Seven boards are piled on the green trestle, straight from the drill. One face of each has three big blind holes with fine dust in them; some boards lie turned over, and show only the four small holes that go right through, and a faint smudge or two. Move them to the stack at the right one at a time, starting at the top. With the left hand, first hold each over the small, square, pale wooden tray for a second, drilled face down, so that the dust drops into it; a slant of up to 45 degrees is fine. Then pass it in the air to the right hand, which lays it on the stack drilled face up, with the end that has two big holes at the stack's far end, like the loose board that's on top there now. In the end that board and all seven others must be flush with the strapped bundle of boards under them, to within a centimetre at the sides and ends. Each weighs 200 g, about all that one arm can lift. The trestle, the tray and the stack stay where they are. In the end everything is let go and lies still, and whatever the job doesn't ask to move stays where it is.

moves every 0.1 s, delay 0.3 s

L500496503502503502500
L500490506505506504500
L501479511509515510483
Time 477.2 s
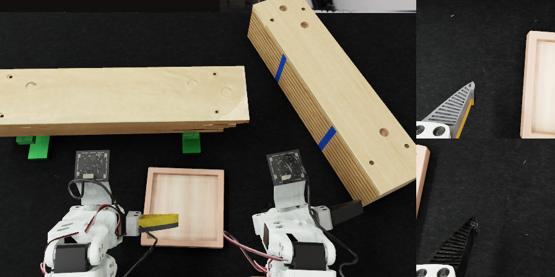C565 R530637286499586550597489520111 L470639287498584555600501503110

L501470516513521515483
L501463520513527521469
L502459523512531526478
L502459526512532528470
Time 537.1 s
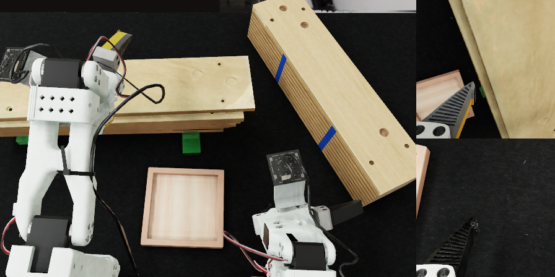C565 R530637286499586550597489520111 L473610313500595532533470590092

L502498498511540521487
L501498498512539523491
L501499497512538525487
L501499497512537526491
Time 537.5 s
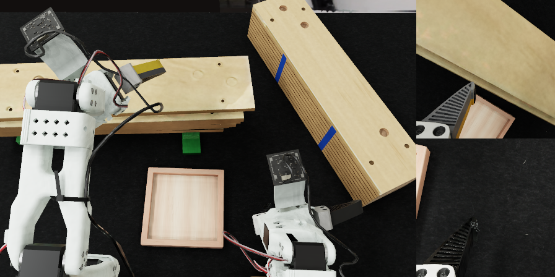C565 R530637286499586550597489520111 L474608313502587548586474544077

L500499498512536528489
L499500499512534530493
L499501500513532531500
L499501501513531532500
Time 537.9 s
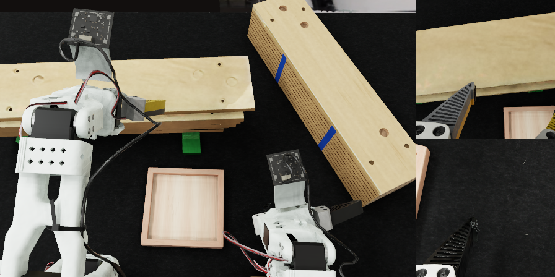C565 R530637286499586550597489520111 L474606313504577564598508484063

L499503503511527530500
L500504504511522527500
L500506505508515519500
L500506505504508512500
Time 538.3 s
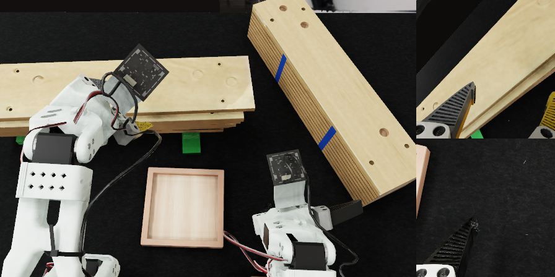C565 R530637286499586550597489520111 L473605314505564577566556450058

L500504502501504506500
L500504500
L500504499
L501504499
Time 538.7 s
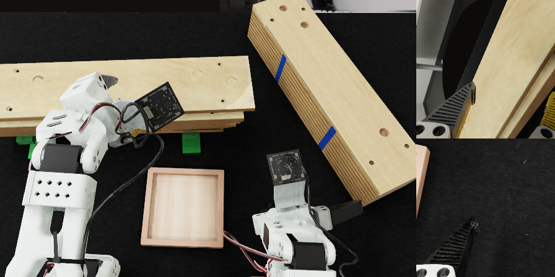C565 R530637286499586550597489520111 L473605316506555583540575447058

L501503500
hold
hold
L500515506498500501514
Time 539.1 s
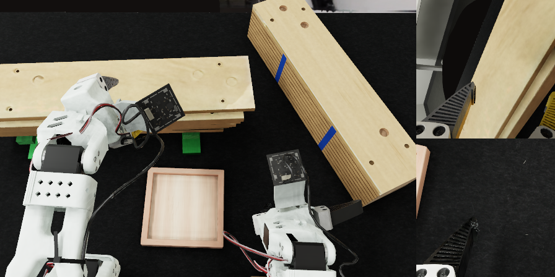C565 R530637286499586550597489520111 L473606316506555583539575447058

L499529513496500501514
L499534509493499500509
L499530505495499500500
L499528498492499500500
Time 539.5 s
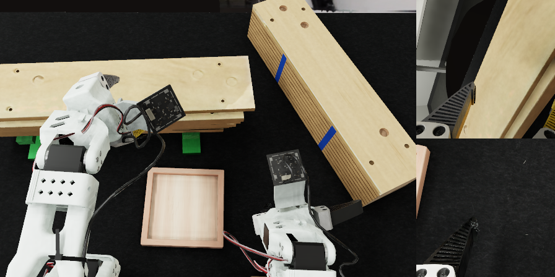C565 R530637286499586550597489520111 L474608318506554584538576448065

L498527491487499500500
L498523489488499500500
L499527486485499501500
L499524488486499500500
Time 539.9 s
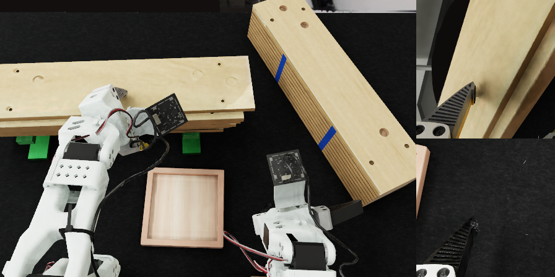C565 R530637286499586550597489520111 L474619320506560580538573443071

L498521489488499500500
L498522489488499500500
L499522489488499500500
L499521489488499500500
L499520489489499500500
L499516487493500500489
L500511485497501500488
L500511482497500500488
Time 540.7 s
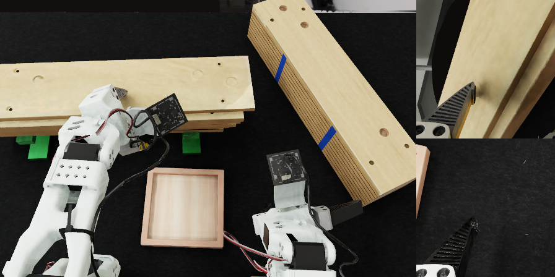C565 R530637286499586550597489520111 L474619320506560580538573443071

L501512481497500500494
L501512482498501500500
L501512482498501500500
L501511483498501500500
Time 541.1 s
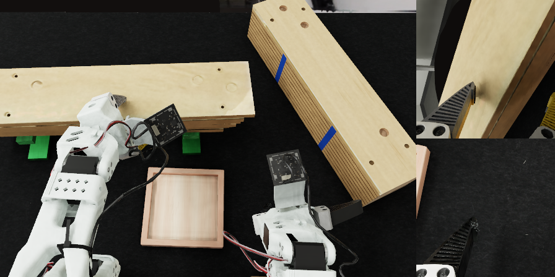C565 R530637286499586550597489520111 L473619317506557582538575445058

L502508485500501500500
L502503487503501500495
L502499489505501500495
L502492496509501499489
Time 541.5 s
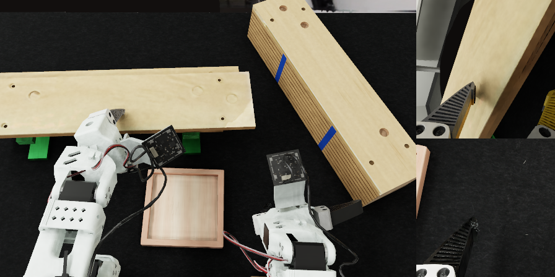C565 R530637286499586550597489520111 L473619312507552585538578450056

L501487503514501499491
L501485505516500499489
L501483505517501499493
L501484504513501499495
